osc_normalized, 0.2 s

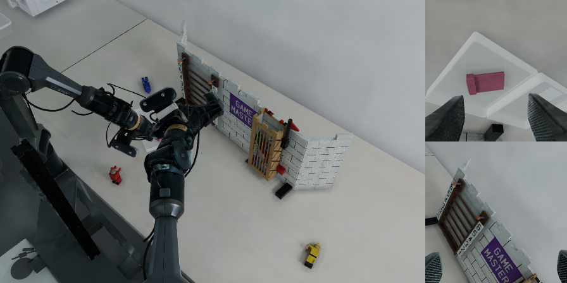R 278 -62 377, 78 54 -32, 62 -58 53, 100. L 284 183 62, 42 18 -89, -31 95 5, 56. Camera -108 -512 1010, 43 43 -79, 70 -71 -1

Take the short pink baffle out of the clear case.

[0.000, 0.000, 0.000, 0.000, 0.000, 0.000, -1.00, 0.002, 0.004, 0.003, 0.001, 0.005, 0.003, -0.13]
